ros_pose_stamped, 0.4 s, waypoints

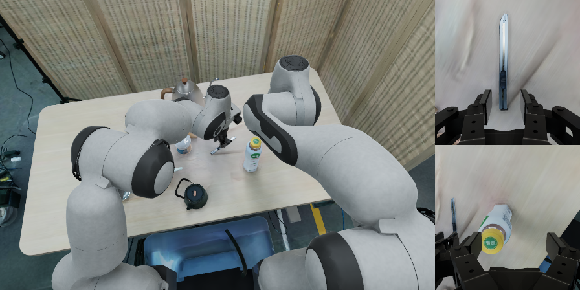R 435 -228 280, 0 0 -100, -81 -59 0, 70. L 533 -53 70, 0 -1 -100, -81 -59 1, 32. Camera -41 -26 1096, 48 -2 -88, -6 -100 -1
right_pose: {position: {x: 0.4348, y: -0.2281, z: 0.2802}, orientation: {x: 0.892, y: -0.453, z: -0.001, w: 0.001}}
right_gripper: {position: 0.0700}
left_pose: {position: {x: 0.5327, y: -0.0528, z: 0.0695}, orientation: {x: 0.892, y: -0.452, z: -0.001, w: 0.003}}
left_gripper: {position: 0.0319}

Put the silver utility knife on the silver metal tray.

right_pose: {position: {x: 0.4348, y: -0.2281, z: 0.2801}, orientation: {x: 0.892, y: -0.453, z: -0.001, w: 0.001}}
right_gripper: {position: 0.0703}
left_pose: {position: {x: 0.5351, y: -0.0489, z: 0.0180}, orientation: {x: 0.888, y: -0.459, z: -0.001, w: 0.001}}
left_gripper: {position: 0.0321}
